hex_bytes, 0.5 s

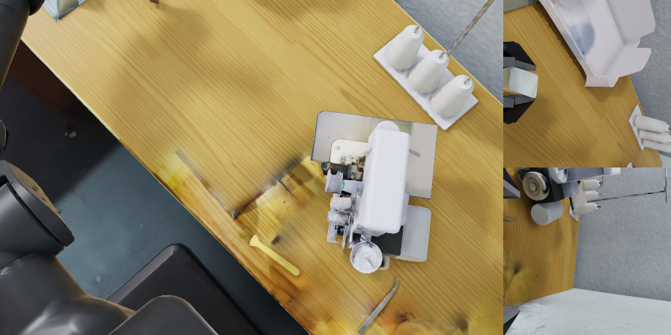R 228 884 -123, 60 28 75, 78 -2 -62, 107. L -179 967 564, 77 64 2, 3 0 -100, 29. Camera 1053, 0 98 22, 100 0 0

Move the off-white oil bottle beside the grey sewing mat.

8008008008008008000007B87E982C800800800FFF
